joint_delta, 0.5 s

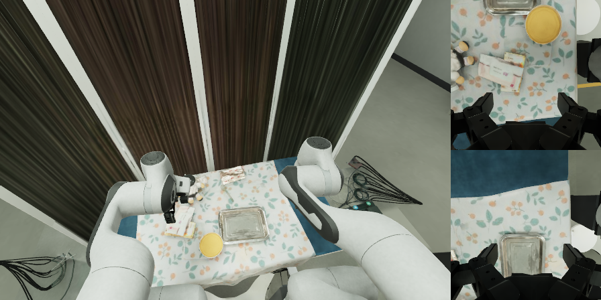R joints 0 -41 0 -154 0 113 45, 329 -251 306, 0 1 -100, -100 1 0, 85. L joints 0 -41 0 -154 1 112 45, 323 250 304, -2 2 -100, -100 3 2, 85. Camera -82 52 1092, 67 -4 -74, -9 -100 -3

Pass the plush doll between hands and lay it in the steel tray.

L506713497604489592447500
